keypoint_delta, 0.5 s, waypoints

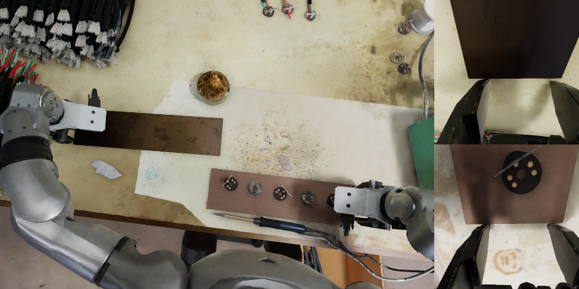R 284 597 -10, -4 100 1, 13 0 99, 53. L -328 595 155, -17 99 -1, -6 -2 -100, 52. Camera 610, -1 98 19, 100 1 0

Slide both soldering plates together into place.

R477501501491498503488499494 L517500502512502504513502495
